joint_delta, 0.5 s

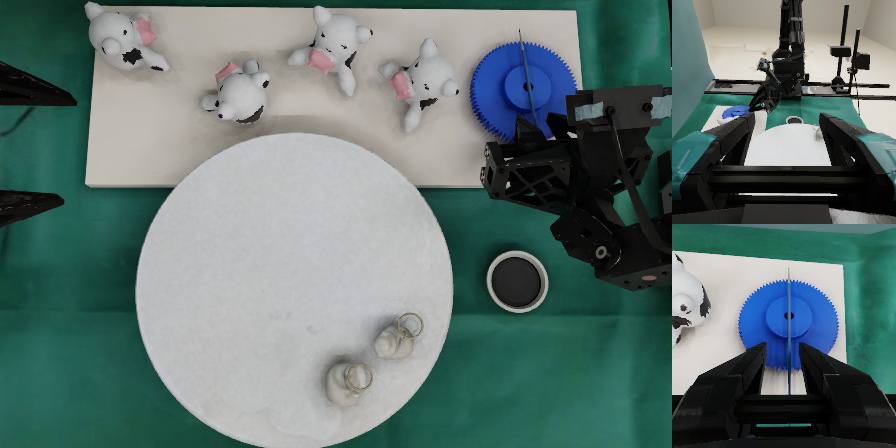R joints 14 5 56 -66 63 149, 110 -220 66, 81 10 -58, 11 -99 -2, 27. L joints -1 -56 69 -4 -16 0, -4 177 308, 0 -100 3, -100 1 6, 56. Camera -126 8 677, 20 -3 -98, 1 -100 3

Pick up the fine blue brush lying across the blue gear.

R478538509469477530499
